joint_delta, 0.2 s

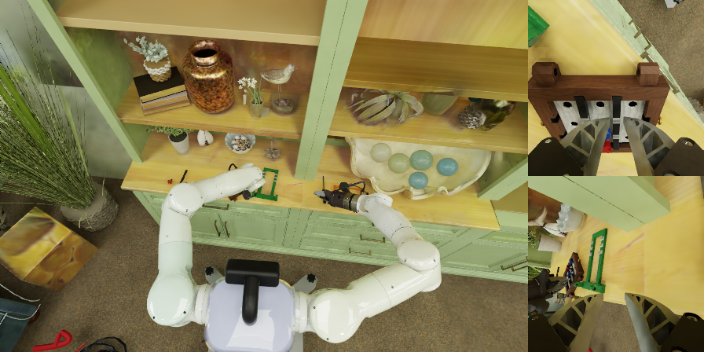R joints 11 -26 -49 -77 136 32 30, 528 -239 109, 46 71 -54, 3 -62 -79, 20. L joints -1 -77 31 -66 8 12 -68, 573 149 38, 32 32 -89, -68 73 2, 13. Camera -100 -33 1222, 54 3 -84, 7 -100 1

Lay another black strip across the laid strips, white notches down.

R500500500500500500500501 L475510494471494506481499
